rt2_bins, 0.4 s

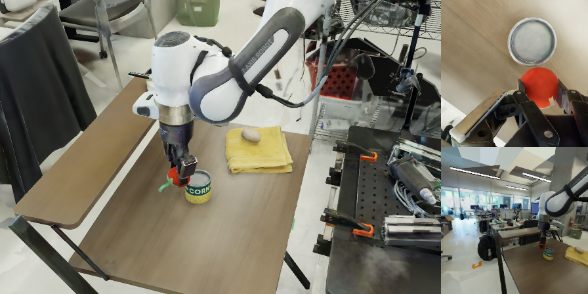R 699 111 90, 2 -2 -100, -73 68 -2, 40. Camera 326 907 812, 26 -76 -59, -95 -32 0

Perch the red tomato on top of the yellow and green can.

0 123 108 131 129 129 119 255
